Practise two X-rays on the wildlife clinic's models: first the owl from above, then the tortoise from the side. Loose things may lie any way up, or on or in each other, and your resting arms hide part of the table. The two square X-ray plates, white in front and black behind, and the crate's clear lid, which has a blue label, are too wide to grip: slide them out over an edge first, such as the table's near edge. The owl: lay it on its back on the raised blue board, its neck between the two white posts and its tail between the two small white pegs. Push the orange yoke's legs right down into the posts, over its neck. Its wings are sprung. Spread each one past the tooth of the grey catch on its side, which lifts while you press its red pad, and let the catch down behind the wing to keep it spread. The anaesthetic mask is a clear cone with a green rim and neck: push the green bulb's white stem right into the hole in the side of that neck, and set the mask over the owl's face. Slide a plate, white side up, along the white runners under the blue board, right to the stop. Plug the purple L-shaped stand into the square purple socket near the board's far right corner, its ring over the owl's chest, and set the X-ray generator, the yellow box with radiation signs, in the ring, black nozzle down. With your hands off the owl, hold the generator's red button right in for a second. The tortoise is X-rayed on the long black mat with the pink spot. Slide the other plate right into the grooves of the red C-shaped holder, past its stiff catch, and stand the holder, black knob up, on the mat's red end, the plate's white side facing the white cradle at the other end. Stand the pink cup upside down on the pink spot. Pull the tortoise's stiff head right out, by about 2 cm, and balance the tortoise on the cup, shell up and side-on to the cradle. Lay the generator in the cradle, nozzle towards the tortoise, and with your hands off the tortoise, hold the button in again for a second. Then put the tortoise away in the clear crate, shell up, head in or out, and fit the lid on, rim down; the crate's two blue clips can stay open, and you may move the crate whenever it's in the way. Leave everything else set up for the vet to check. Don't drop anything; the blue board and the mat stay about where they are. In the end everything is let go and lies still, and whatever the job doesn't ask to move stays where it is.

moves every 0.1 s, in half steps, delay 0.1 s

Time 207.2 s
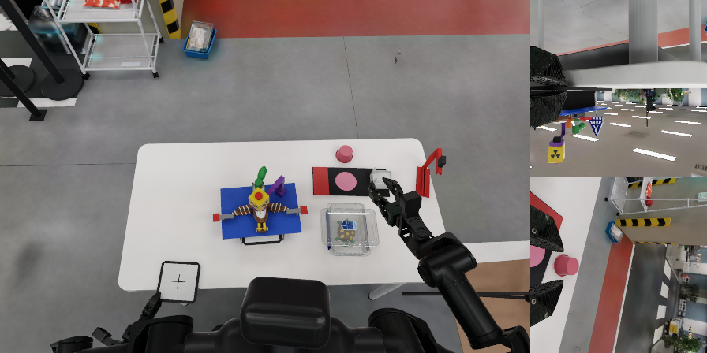C563 R598762385479536591596491525035e635727243 L414817304543498590500400498005e392732245

R551500513504512502500
R562500516506514503500
R574502519506516503500
R549500514504512504500
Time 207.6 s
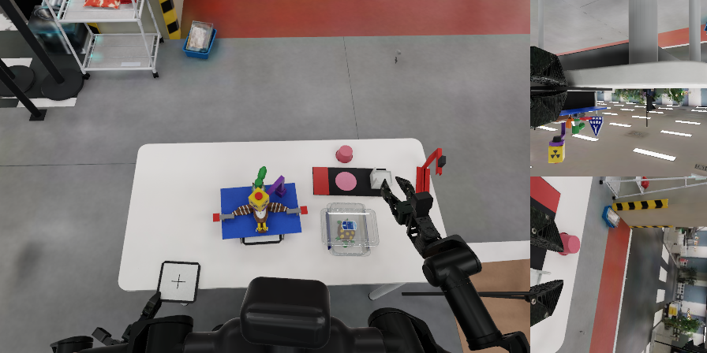C563 R608764387486534593598492518035e633729242 L414817304543498590500400498005e392732245

R547498514504510502500
R560500517504514504500
R574504517504516504500e484524505
R549500512504512504500e486522503
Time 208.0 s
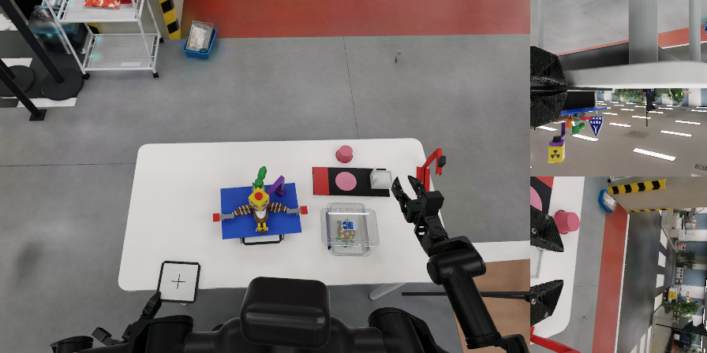C563 R619766389494532594599493509035e632731243 L414817304543498590500400498005e392732245

R549498514506512503500
R564498516506514503500 Le503502488
R574506517504516504500 Le503502486
R547500514504510502500
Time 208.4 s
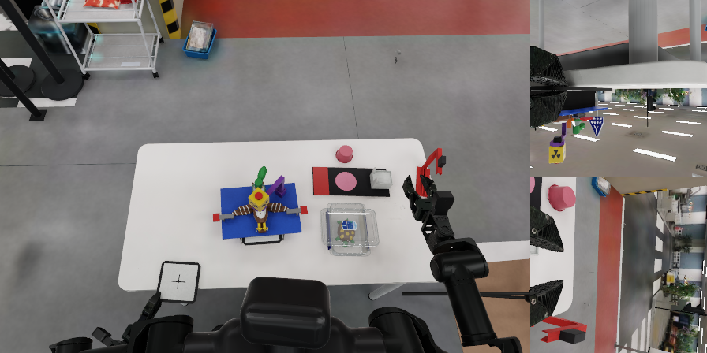C563 R633768392503530595600495498035e630735244 L414817304544498590500400498005e392732244

R547498514504510502500
R562500516506514503500
R570502518506516503500
R547500514504512504500
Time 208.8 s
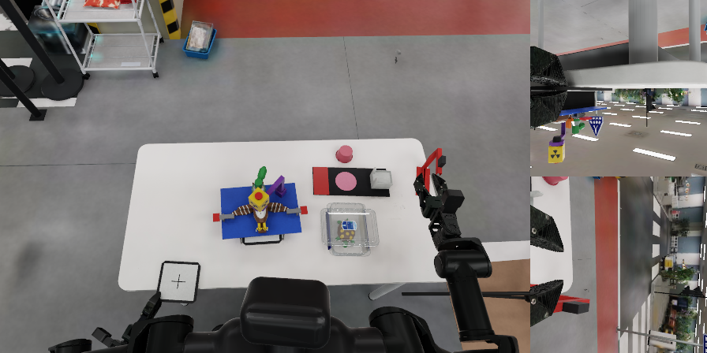C563 R645770394511529595599497489035e629736247 L414817304543498590500400498005e392732244

R539496512504508502500
R537496511504508502500
R535498509504508502500
R529496509504508502500
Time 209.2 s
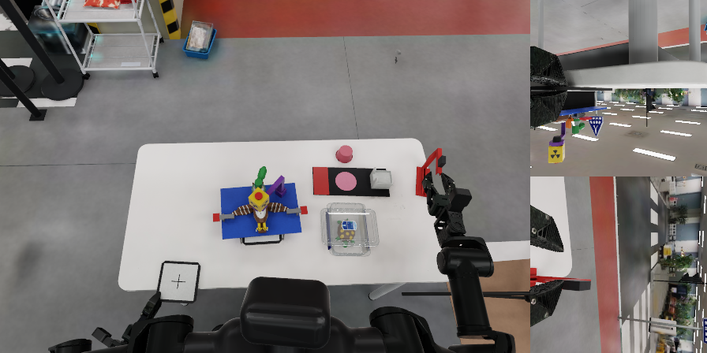C563 R653771396517528595599498483035e628738250 L414817304543498590500400498005e392732244

R523496508504506502500
R519494508
R517494507502504502500
R517492507
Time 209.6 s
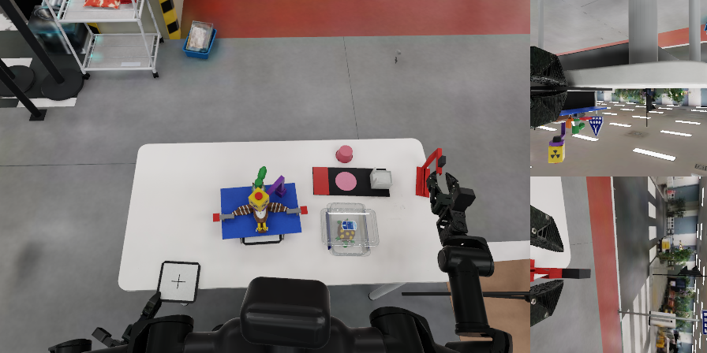C563 R657772397520527594598499480035e627739252 L414817304543498590500400498005e392732244

R515494507504504502500
R514496505e493510507 Le503502488
R508494503 Le503502486
R506490503
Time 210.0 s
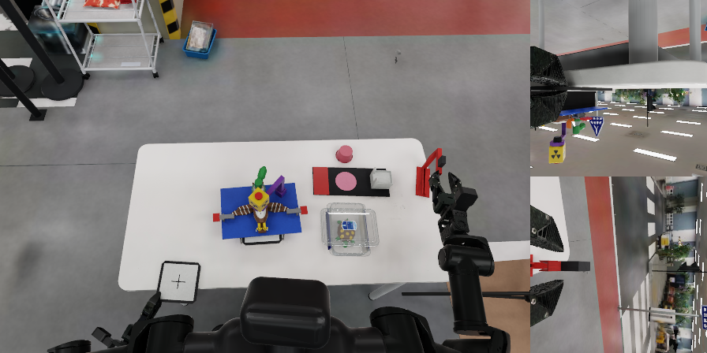C563 R660773398521527594598500478035e627740253 L414817304544498590500400498005e392732243

R502490504
R502490504
R502492502
R502492502
R500494502
R500494502
R500496502
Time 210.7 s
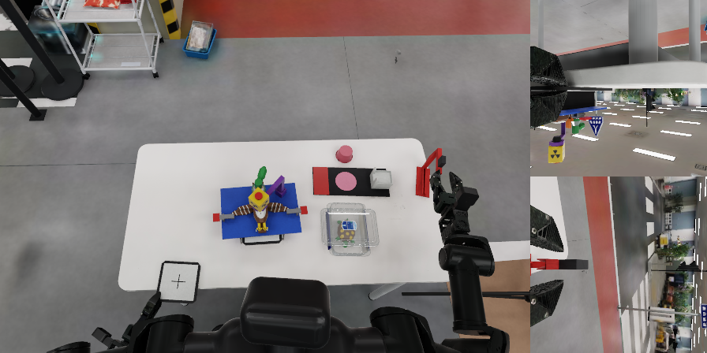C563 R660772398522526594597500478035e626740253 L414817304543498590500400498005e392732242

hold
hold
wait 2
R504506520
R507510537
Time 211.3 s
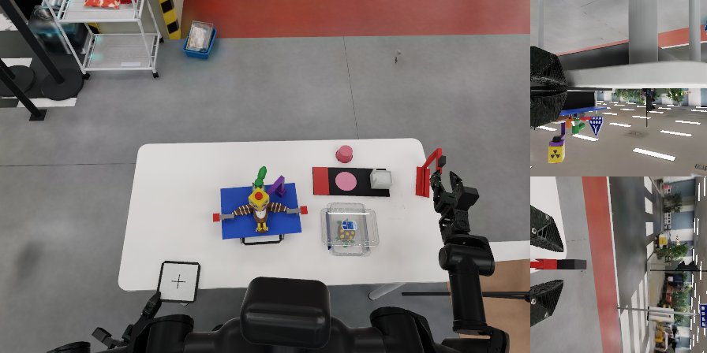C563 R660772399522526594597500478035e626740254 L414817304543498590500400498005e392732242

R505508534
R505506528
R504508526
R502508524
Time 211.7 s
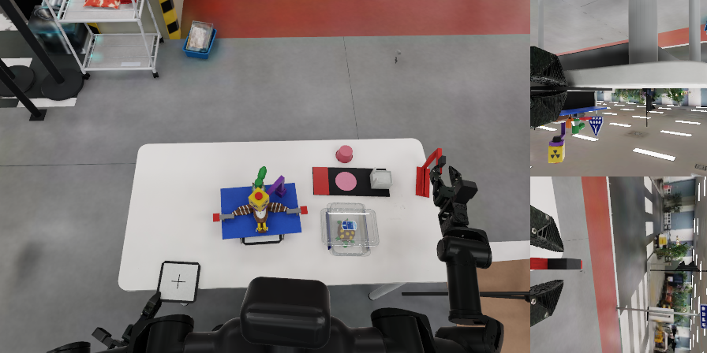C563 R662773405522526594597500478035e625741261 L414817304543498590500400498005e392732242

R502506520
R501504516500502500500
R501504514
R501506514
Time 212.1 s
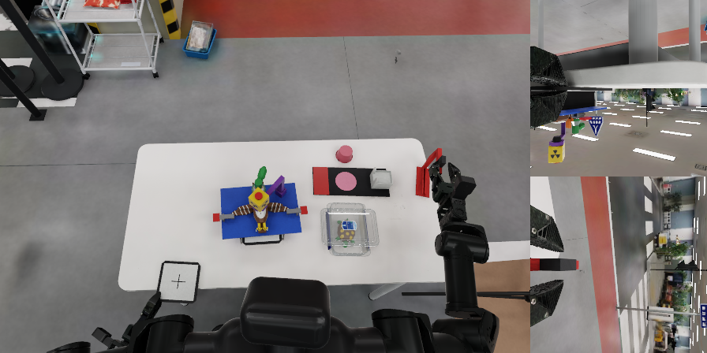C563 R662774409522525594597500477035e624742265 L414817304543498590500400498005e392732242

R503506514
R503504512
R501502508500500500465
R500502502500500500465
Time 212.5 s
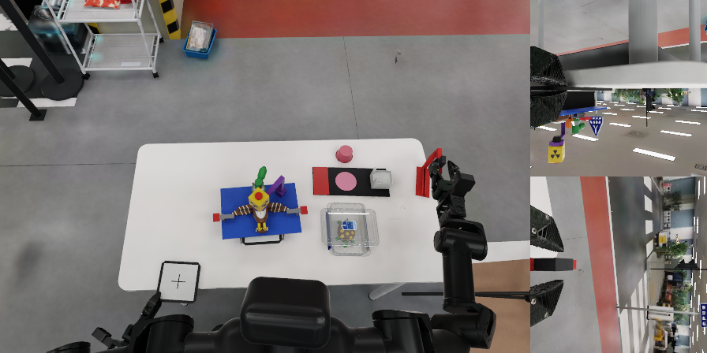C563 R663775411523525594597500477035e623742268 L414817304543498590500400498005e392732242

R498502500500500500474
R500502500500500500486
R500502500500500500486
R500502500500500500486
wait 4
R498468498 L504468496
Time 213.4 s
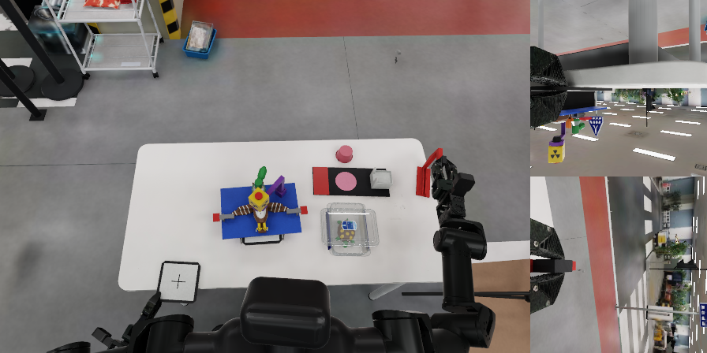C563 R663775411523525594597500477015e623742268 L414817304543498590500400498005e392732242

R496434496 L505434491
R466418481499502512490 L532410495513500509497
R439422465496504524490 L558408503524498518497
R426444463496502524490 L573422503525498514497
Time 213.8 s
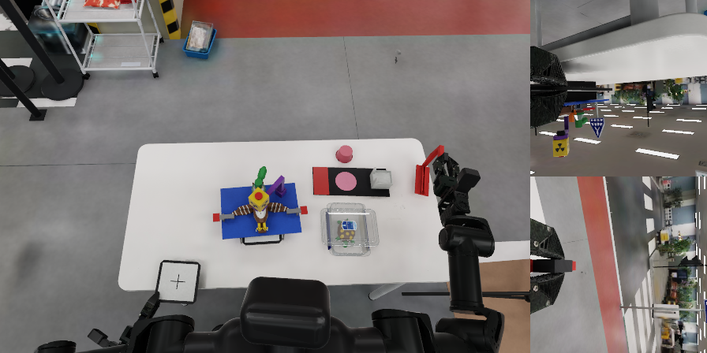C563 R658765408522529593596507475015e626740264 L417806302543498590506400495005e387722242

R439450465498504520490 L563436504523498512497
R441462467498504520490 L557442507521498514497
R462472481499502512490 L537460507515500509497
R464474481499502512490 L537460505515500507497
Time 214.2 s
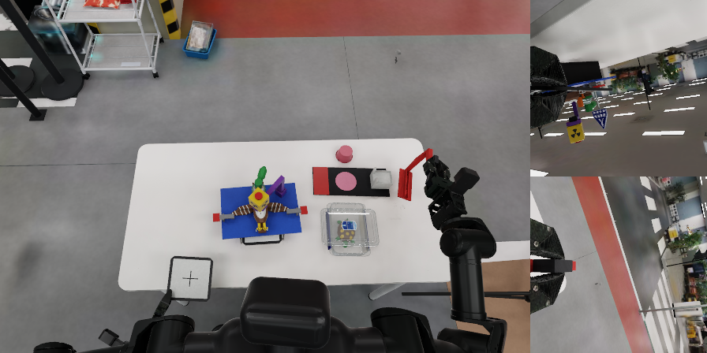C563 R646758402520535591594521472015e626741258 L429795302542490590517403482005e386719241

R451472472498504518490 L547450506519498512497
R439464467498504522490 L561442507521498514497
R464474479501502514490e482520496 L539460505515500507497
R464478479501502514490e478522496 L534460503515500507497
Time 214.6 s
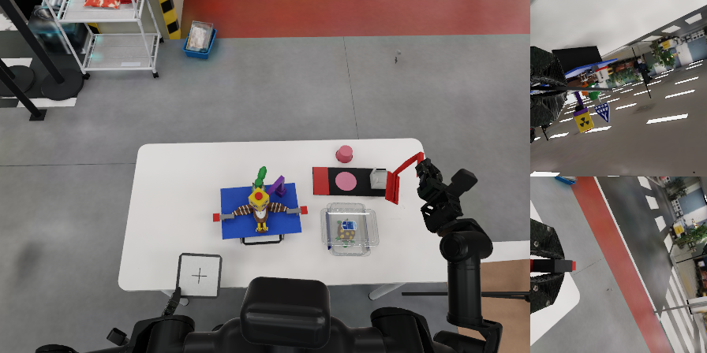C563 R636754397517540590590532469015e623744256 L438788303542485589526407472005e386720239

R449482470498504520490 L547450504521498512497
R435472468498504522490 L559442505523498514497e514520475
R462480481499502514490 L537462505515498507497
R460484482499502514490 L530462503515496509497
